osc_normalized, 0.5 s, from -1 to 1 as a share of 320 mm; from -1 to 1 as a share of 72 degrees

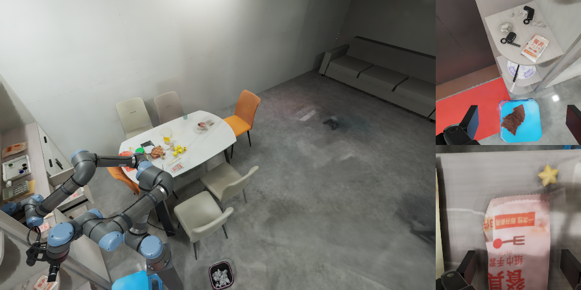R 799 -128 5, 0 0 -100, -33 95 0, 87. L 378 363 426, 50 1 -87, -2 -100 -2, 88. Camera -242 836 1470, -21 -68 -70, -96 29 0

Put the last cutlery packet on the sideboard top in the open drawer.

[0.003, -0.001, 0.012, 0.001, -0.005, -0.001, 0.19, 0.000, 0.000, 0.000, 0.000, 0.000, 0.000, -1.00]
